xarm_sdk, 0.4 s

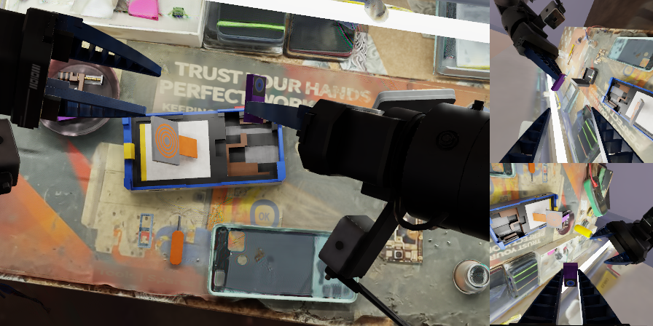R 371 -8 201, 25 80 -54, -21 59 78, 19. L 375 106 200, 1 -95 -30, -40 27 -87, 54. Camera 206 -12 789, 19 3 -98, 14 -99 0
right.set_servo_cartesian([371.3, -7.9, 201.1, 124.7, 18.4, 174.9])
right.set_gripper_position(161)
left.set_servo_cartesian([375.0, 106.3, 199.7, -109.0, -22.6, -172.1])
left.set_gripper_position(458)

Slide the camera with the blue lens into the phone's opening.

right.set_servo_cartesian([358.3, 73.2, 267.3, 100.0, 15.1, 170.0])
right.set_gripper_position(61)
left.set_servo_cartesian([379.2, 132.3, 260.2, -77.8, 11.2, -175.5])
left.set_gripper_position(286)
